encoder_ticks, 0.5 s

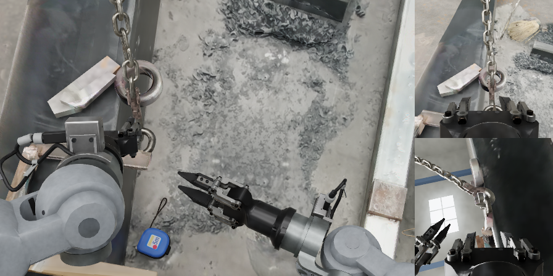R joints -62 55 -8 95 121 -21 -13, 424 23 25, 59 81 -8, -21 6 -98, 45. L joints -17 -38 66 -123 -117 10 -67, 509 119 130, 67 -8 -74, -11 -99 1, 51. Camera 126 34 973, 36 -6 -93, -17 -99 0
1341,2670,1955,3129,3424,1808,1901,45,1858,1618,2800,651,717,2163,1284,51

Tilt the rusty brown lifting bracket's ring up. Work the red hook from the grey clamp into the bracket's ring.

1330,2652,1958,3144,3431,1809,1895,45,1849,1639,2795,624,707,2168,1276,52
